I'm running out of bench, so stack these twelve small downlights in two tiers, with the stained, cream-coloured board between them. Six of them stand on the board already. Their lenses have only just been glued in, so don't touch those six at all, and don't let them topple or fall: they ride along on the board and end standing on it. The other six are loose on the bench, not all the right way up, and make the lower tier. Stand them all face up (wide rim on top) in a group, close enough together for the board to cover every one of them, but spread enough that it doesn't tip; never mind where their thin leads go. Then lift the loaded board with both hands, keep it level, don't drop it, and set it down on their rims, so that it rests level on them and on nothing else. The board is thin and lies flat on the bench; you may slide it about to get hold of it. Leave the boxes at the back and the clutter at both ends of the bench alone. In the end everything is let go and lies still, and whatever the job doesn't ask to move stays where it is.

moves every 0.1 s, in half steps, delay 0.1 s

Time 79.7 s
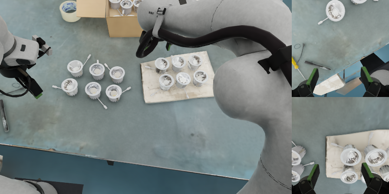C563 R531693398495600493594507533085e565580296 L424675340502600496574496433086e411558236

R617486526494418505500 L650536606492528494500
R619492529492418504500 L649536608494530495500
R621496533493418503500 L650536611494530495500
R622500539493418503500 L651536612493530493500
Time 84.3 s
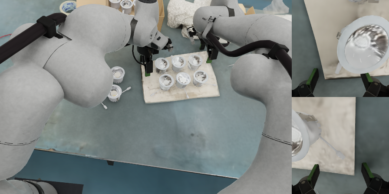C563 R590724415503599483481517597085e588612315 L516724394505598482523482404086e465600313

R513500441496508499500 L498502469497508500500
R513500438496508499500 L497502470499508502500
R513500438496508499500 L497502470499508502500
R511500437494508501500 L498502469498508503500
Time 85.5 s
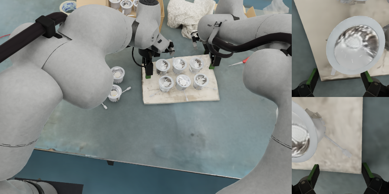C563 R593724407503599485490515598085e591602311 L518723391505598482514481403086e465599312

R504502419490510503500 L493504465498512506500
R503502418490510503500 L493504465498512506500
R503502418490510503500 L493504465498512506500
R501502417490510503500 L490504466498512506500
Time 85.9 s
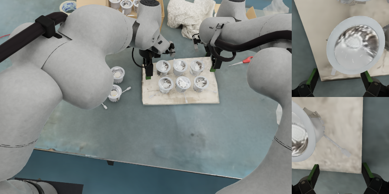C563 R594724404503599485493516599085e591599310 L518723390505598482511481402086e465599311

R500502418492510504500 L490506466498512506500
R499502420492510504500 L490506466498512506500
R500502418492510504500 L491506464498512506500
R498502417490510503500 L491506464498512506500
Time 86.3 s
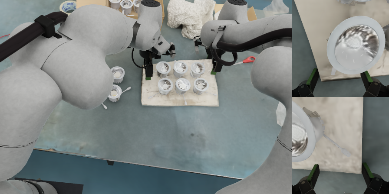C563 R595724400502599485497515599085e592596308 L519723389504598482508481402086e465598311

R498502417490510503500 L491506464498512506500
R498502417489510505500 L490506463498512506500
R497502419491510506500 L489506465498512506500
R497502419491510506500 L489506465498512506500
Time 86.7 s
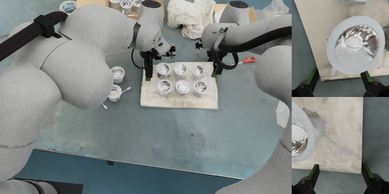C563 R596724396502599484501516599085e592593306 L519723388504598482504482402086e465598311

R495502418492510504500 L489506465498510506500
R497502416490510503500 L490506463499510509500
R495502415490510503500 L490506463499512509500
R494502416492510504500 L490506463499512509500
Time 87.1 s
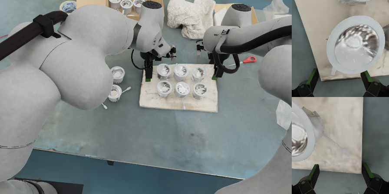C563 R596724393501599485504515599085e593591304 L519723387503598482501482402086e465597311

R494502416492510504500 L488506462498512506500
R492502415492508504500 L488504459498510506500
R492500415490508503500 L484504457498510506500
R489500416489506505500 L484506451498508506500
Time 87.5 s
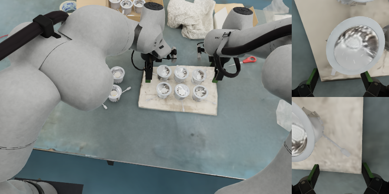C563 R596724388501599485507515599085e593588302 L520724386502598482498482402086e466596310

R487500416489504505500 L481506447497506508500
R486502423492504504500 L482506450497506508500
R488502432492504504500 L481504454497504508500
R487502439492504504500 L482506460497504508500
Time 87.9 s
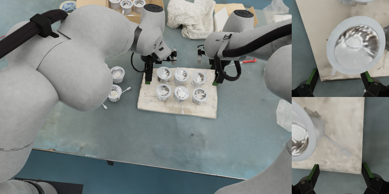C563 R596724385500599484508516598085e593587301 L519724384502598482497482402086e465595309

R489502443492504504500 L483506463497504508500
R490502446492502504500 L484504464497504508500
R489502447492502504500 L483504465497504508500
R491502451492502504500 L483504468495504506500
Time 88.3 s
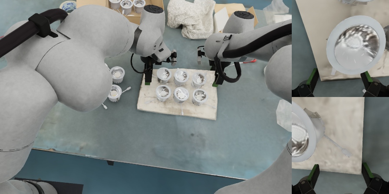C563 R596724383500599484509516598085e592585300 L519724382501598482496483402086e465594308

R492502460493500503500 L486504475496502505500
R493502468493500503500 L490504483
R496502475 L493504490
R497502483 L495506496
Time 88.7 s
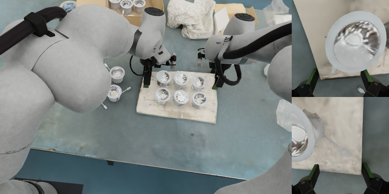C563 R595724380499598482509518598085e592584299 L518724379499598482494482402086e465592307

R498504489 L499506502
R499504494 L499506502
R499504494 L499506504
R499504494 L499506504
R499504494 L499506504
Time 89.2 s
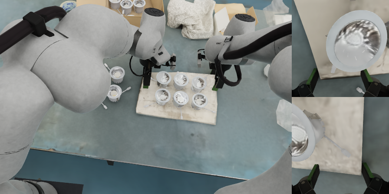C563 R595724378499598482509518598085e592583299 L517723379499598481494481402086e465592307

R498504496 L499506504
R498504496 L499506504
R500504497 L499506504
R498504499 L499506504
R498504499 L499506504
R498504499 L499506504
R498504499 L499506504
R497504493 L500506500
R497504490 L498506496
R496504482 L497506488
R496504475 L497506480
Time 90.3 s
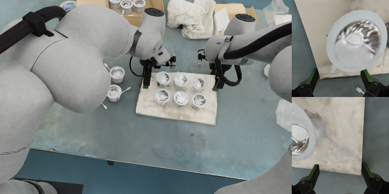C563 R595724378498598481509519598085e592583298 L517723378499598481494481402086e465592307

R496504472 L498506476
R496506472 L499506474
R496506472 L499506474
R494506474 L500506473
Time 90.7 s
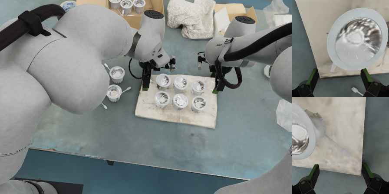C563 R594724373498598479509521597085e592581297 L516723374499598481495481402086e464590305

R496506475 L500506473
R495506476 L502506474
R495506476 L502506474
R495508479 L503506475
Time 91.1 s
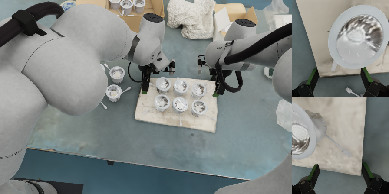C563 R594723369498598478509522597085e591579295 L516723371498598481494480402086e464588304

R495508479 L503506475
R494508481507500500500 L504506474
R494508481507500500500 L504506474
R494508481 L504506474
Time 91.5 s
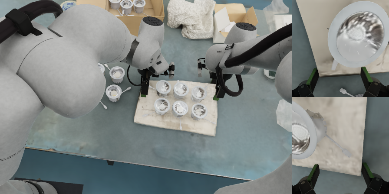C563 R594723365499598479509521597085e591577293 L515723367498598481494481402086e463585302

R494508481 L504506474
R492506480 L506506475
R492506480 L506506475
R492506480 L506506475
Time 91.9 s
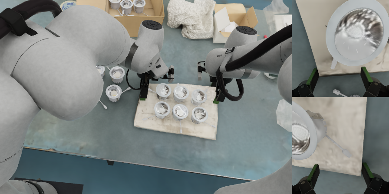C563 R593724361499598479509521597085e591575291 L514723363498598481494480402086e463583300

R492506480 L508506476
R492506480 L508506476
R493506483 L508506476
R493506483 L508506476
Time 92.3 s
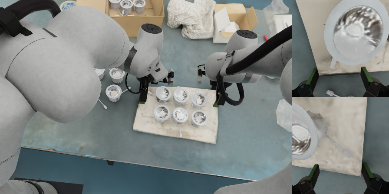C563 R593723357499598479509521597085e590574289 L513723359498598481494481402086e462582299

R492506484 L508506476
R492506484 L509506477
R490506483 L510506475
R500500500500500500500 L500500500500500500500
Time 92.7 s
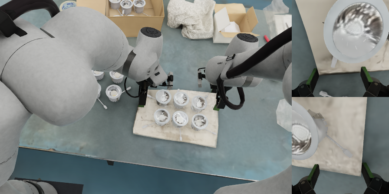C563 R593723353499598479509521597085e590572288 L513723355497598481494480402086e462580297

R500500500 L500500500
R501500516 L501500506
R501500516 L503500507
R503500517 L501500508
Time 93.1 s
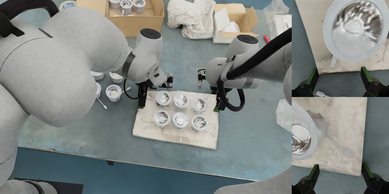C563 R593723352499598478509522597085e590572287 L512723354497598480494480402086e462579297

R502500518 L503500510
R502500518 L503500510
R501502516 L504502505
R499504512 L503502502
R499504504 L504502495
R498504499 L503502490
R496506492 L505502484
R497506488 L506504482
R495506484 L507504480
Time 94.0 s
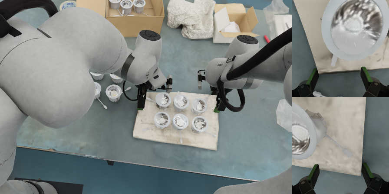C563 R592723351499598478509522597085e589572286 L511723352497598480493480402086e461578296

R496506482 L508504481
R494508481504500501500 L511504481
R493508483 L511504481
R493508483506500502500 L513504482502496497500
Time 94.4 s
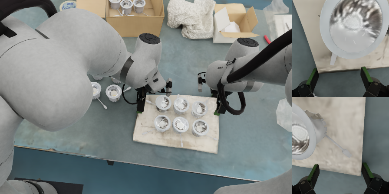C563 R592723348499597477509523597085e589570285 L511723348496598480493480402086e461577294

R492508484506500502500 L513504482
R490508483506500502500 L515504483
R490506483506500502500 L516504482
R500500500500500500500 L500500500500500500500
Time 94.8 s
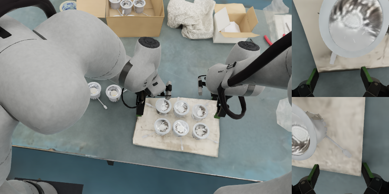C563 R592723344499597478509522597085e589569283 L510723345496598480493480402086e460576293

R500500500 L500500500
R501500506 L501500516
R501500506 L503500517
R501500508 L504500518
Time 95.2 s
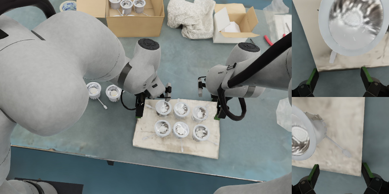C563 R592723343499597477509523597085e589569283 L510723343496598480493480402086e460575292

R501500508 L504500518
R501500508 L512498521
R501502508504498501500 L518498523501496498500
R500502510 L525498523502496497500
R500502510507498500500 L532498523502494497500
R499502512507498500500 L539498521502492494500
R501504513509498501500 L546500521502492494500
R499504509509498501500 L544500517502494494500
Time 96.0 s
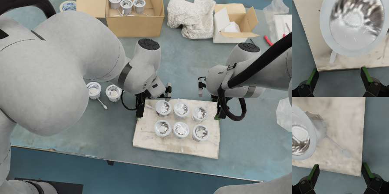C563 R592723343499597478508522597085e589569283 L510723343496598480495480402086e460575292

R499504504507498500500 L544500514502494494500
R497502500507498500500 L542500510502496494500
R498502496 L541500508502496494500
R497502493 L539500504503496492500
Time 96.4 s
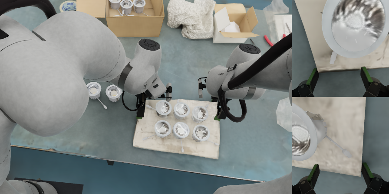C563 R592724342499598479508521597085e589568282 L511723343496598480496480402086e460575292

R495502489 L536500501503496492500
R495502486 L532502496502496494500
R495502484 L532502493502496494500
R496502482 L529502491502496494500
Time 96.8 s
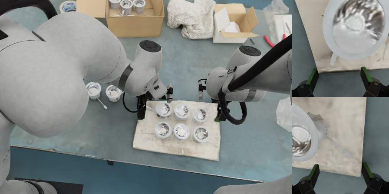C563 R592724341499598480508520598085e588568281 L511723341496598480496480402086e460575292

R494502481 L528502488502496494500
R494502481 L527502487502496494500
R494502481 L527502487502496494500
R494502481 L524502488502496494500
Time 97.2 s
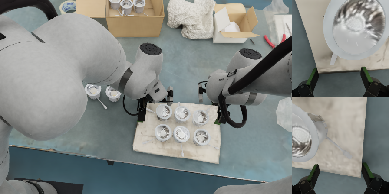C563 R592724338499598480508520598085e588567280 L512723338496598481495481402086e460574291

R494502481 L525502486500496493500
R492502480 L523502485499496494500
R500500500500500500500 L500500500500500500500
R500500500 L500500500
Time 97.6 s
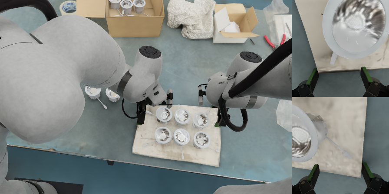C563 R591724335499598480508520598085e588566278 L511723336496598481495481402086e460573290

L501500506
R499500504 L503500507
R499500504 L505500511
R499500504 L506500512
